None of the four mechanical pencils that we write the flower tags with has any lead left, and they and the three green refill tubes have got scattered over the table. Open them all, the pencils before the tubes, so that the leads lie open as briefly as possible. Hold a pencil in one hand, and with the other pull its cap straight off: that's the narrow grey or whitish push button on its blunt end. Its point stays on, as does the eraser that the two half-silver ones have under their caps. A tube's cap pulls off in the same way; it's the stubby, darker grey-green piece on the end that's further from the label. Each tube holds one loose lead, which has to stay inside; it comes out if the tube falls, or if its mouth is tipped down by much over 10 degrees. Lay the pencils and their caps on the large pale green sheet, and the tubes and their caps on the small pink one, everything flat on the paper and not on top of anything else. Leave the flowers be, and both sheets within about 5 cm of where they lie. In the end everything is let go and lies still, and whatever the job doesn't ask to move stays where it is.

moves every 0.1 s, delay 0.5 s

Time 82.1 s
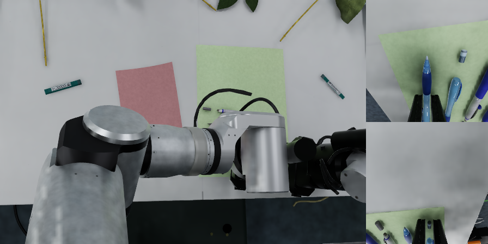C576 R589710260478597503490500401015e637624207 L565709263516599499511499599016e494623256

R498491501 L499492500500497500500
R496483501 L497483500500494500500
R484476507 L482475502500493500500
R472474511500502499500 L467473503500492500500
R464475513501502501500 L463477503500492501500
R468478511501502502500 L468480500500493501500
R478485508500503501500e482509503 L479485500500493500500
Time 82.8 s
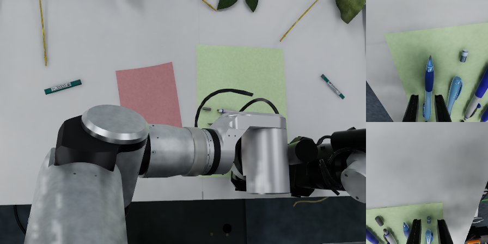C576 R588708260477597502490500401021e637624208 L564707262516599499507500600021e492622257

R484489506500504501500e484508500 L485490500500492500500e483503491
R488492505500504501500 L487497500500492500500e487506488
R489494505501504500500 L487502499500492500500
R488495506501504500500 L485504500500492501500
R486495504500503501500 L485503500500493501500
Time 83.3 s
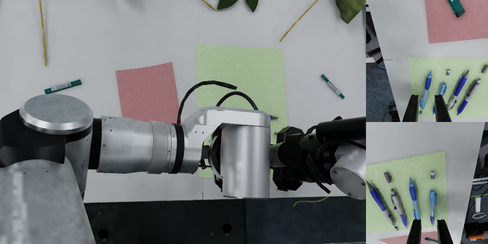C576 R575697264477597503487500401021e632628211 L551696262515599501494500600021e478620258

R487496505500503501500 L485504500500493500500
R486498505500504501500 L485504500500492500500
R487500504500504500500 L485504500499492501500
R487501504500503500500 L485503500499492501500
R487502504500503500500 L485503500500492500500e488503487
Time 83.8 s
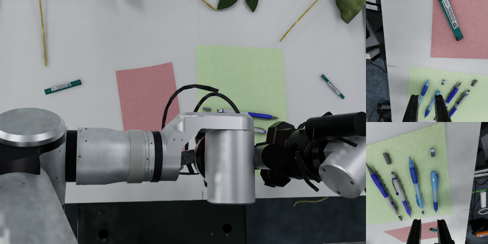C576 R568694266476597505480500402021e625630211 L544695262514599503480499598021e471621254

R487503504500504500500 L485504500500493500500e488504486
R486504504500504501500 L485505499499492501500
R486504504500504501500e496502509 L485504500500492501500
R487504504500503500500e498501511 L485503500500492501500
R489505505500502500500 L485504500500492500500
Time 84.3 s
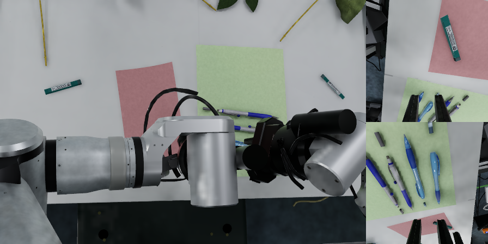C576 R561693268475597507474501403021e620633213 L537697262512599505467500594021e466622251

R489505505500504500500 L485504500500492500500
R488505505500504500500 L484504499499492501500
R486505504500503501500e497501510 L485503500500493501500
R487505505500504501500e500500513 L485503500500493500500
R489505505501503500500 L485504500500492500500e490501486
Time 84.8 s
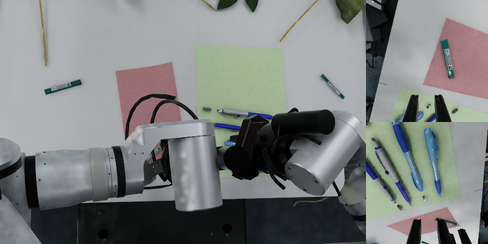C576 R554695270475596509468500405021e616634216 L530699262511599506455500589021e461622246

R490505504501503500500 L485504500500492501500e492502485
R492503502 L491502499499495500500
R493503503e502499512 L491502500499496500500
R493504504500502500500e503499515 L490502501500495500500
R495504504500502499500 L490503499500495501500
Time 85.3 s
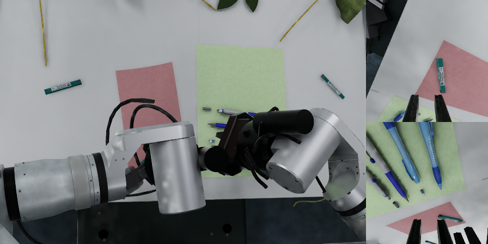C576 R548697272474596511462500408021e612634219 L523701262509599507443500582021e456622242

R495504502500502499500 L491502499500496500500
R493503503500502500500 L491502500500496500500
R493503503500502500500e502499511 L491502501500495501500
R495502503501502500500e505498514 L493502500500496501500
R498502503 L494501500
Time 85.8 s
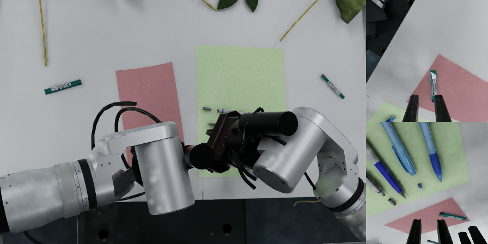C576 R543699273474596512458500409021e611635223 L518702262508599507436500577021e453622238

R498503502500501500500 L496500500
R497503502
R496502502e502498510
R497501503500502500500e503498512
R500502503
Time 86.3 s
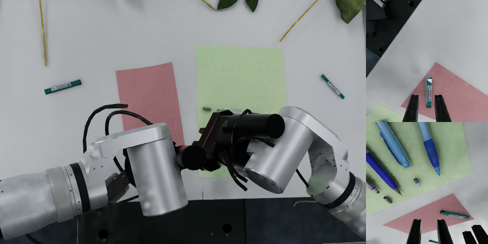C576 R540700274474596513456500410021e610634226 L515703262507599507431500572021e452622236

R500502502
R500502501
R498501501e503498510
R498501501e503497511
R500502503
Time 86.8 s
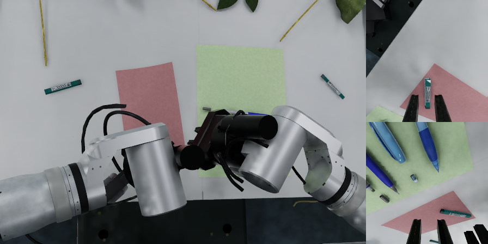C576 R538700275473595514454500411021e610634229 L514703262507599507431500572021e451621236

R500502502
R499502501
R498501501500501500500
R498501502e502497510
R498501502e503497512
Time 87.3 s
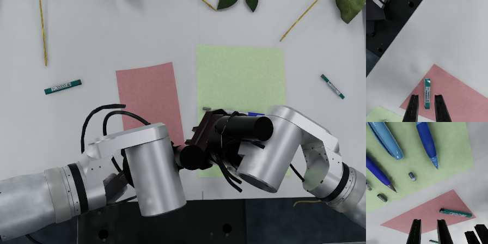C576 R536701275473595514454500411021e610633232 L514703262507599507431499572021e451621235

R501502503
R501502502
R501502501
hold
hold
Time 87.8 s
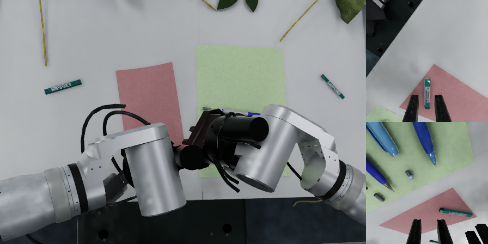C576 R535701275473595514453499412021e610633234 L514703262507599507431499572021e451621235

hold
L499504500
L499508500
L498510499
L500510498
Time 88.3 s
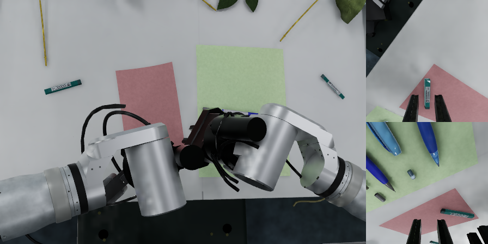C576 R535702276474595514453500412021e610633235 L514703262507599507431499572021e451621235

L500511498
L501511498
L500509498
L501506498
L501504499
L501503499
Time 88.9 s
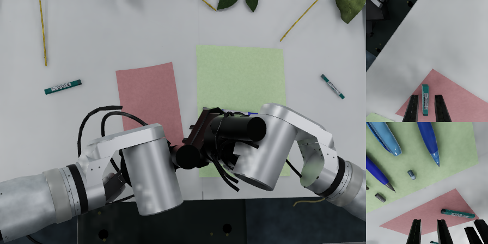C576 R535702276474595514453500412021e610633235 L513707262507599508430499572021e452622235

L501502499500501499478
L501502498500501499478
L500501498499500500490
L499501498499500501492
L499501498499500501492
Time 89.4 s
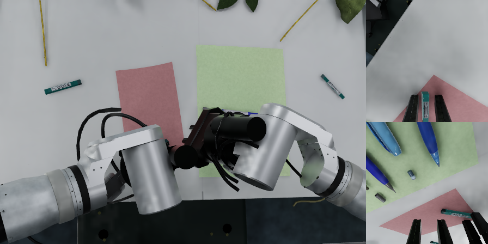C576 R535702276474595514453500412021e610633235 L513710262507599508430499572021e453623235

L500501499500500500492
L499494501
L499486502
L499483509500504500492
L500485517501507500492e498495508
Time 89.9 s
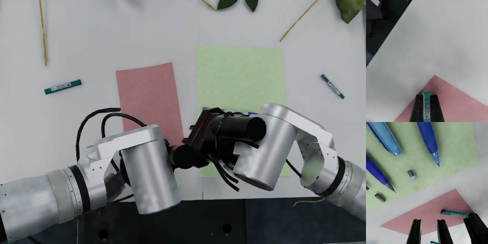C576 R535702276474595514453500412021e610633235 L514710262508599508430500572008e453623235

L499488518501511500492e498495509
L500490514500515499492
L500494510501509500492
L500497506
hold
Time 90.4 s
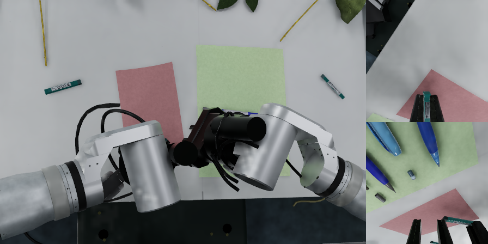C576 R535702276474595514453500412021e610633235 L513706263507600507433500575008e451621236

hold
hold
hold
hold
hold
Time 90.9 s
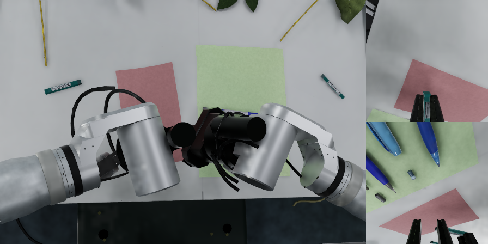C576 R535702276474595514453500412021e610633235 L512703268508599506444499583008e450619239

hold
hold
hold
hold
L499501503500503500500
L499501507500506500500
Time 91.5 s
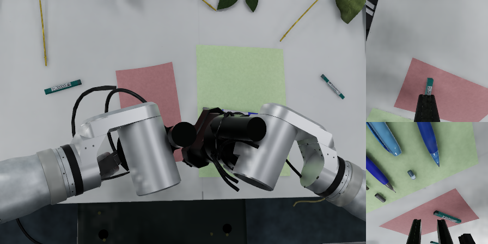C576 R535702276474595514453500412021e610633235 L512703268508599506445499583000e450619240

L497501511500509500500
L496501511500513500500
L496501511500515500500
Re504497508 L496501511500516501500
Re504497509 L496501512501516501500
R502500502 L496501512501516500500e501496507
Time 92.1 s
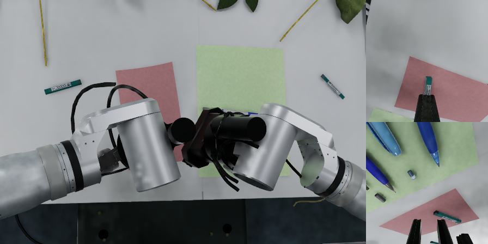C576 R535702276474595514453500412021e610633236 L513703269509599505450500587000e451618241

L496501512500516500500e501497506
L497501512500516500500
L498500513501516500500
L497501511501516501500
Re504497508 L496501512501516501500
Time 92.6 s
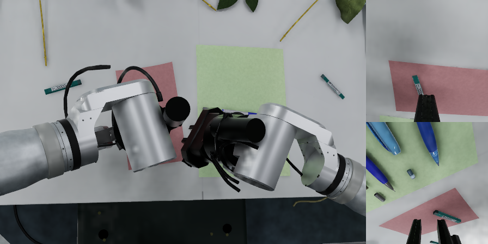C576 R535702276474595514453500412021e611632237 L512703274510599502477500597000e451615247

Re504497508 L497501512500517500500
R497501503 L497501512500516500500
R493503503 L496501511501516501500
R493501503 L498501507501509500500
R493500503 L499501506500507500500e503502501
